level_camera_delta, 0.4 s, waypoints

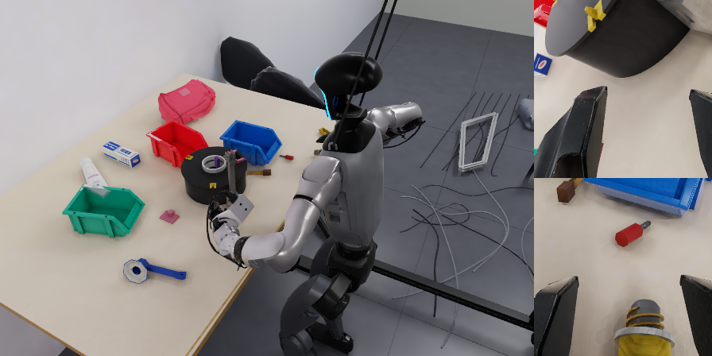R 181 827 1168, -96 24 -11, -12 -1 99, 50. L -124 815 852, -21 33 92, 63 76 -13, 41. Camera 881, 0 64 77, 100 0 0

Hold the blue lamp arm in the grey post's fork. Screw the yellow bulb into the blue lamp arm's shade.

R544516510499515497499 L470510470454513531501
